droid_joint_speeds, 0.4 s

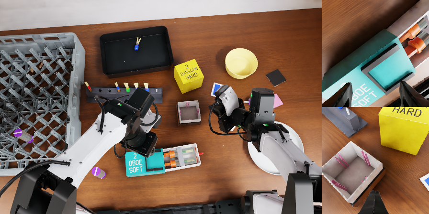R joints -5 79 30 -1 -38 -29, 319 -173 91, 56 57 -60, 66 -74 -9, 0. L joints -33 94 64 -61 15 -3, 203 55 95, -17 -22 -96, -48 -83 27, 47. Camera 21 11 915, 36 -2 -93, -8 -100 -1

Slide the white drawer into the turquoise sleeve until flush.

[0.11, -0.05, 0.11, -0.39, 0.13, 0.59, 1.00, 0.24, -0.15, -0.22, 0.09, 0.17, 0.60, 0.50]
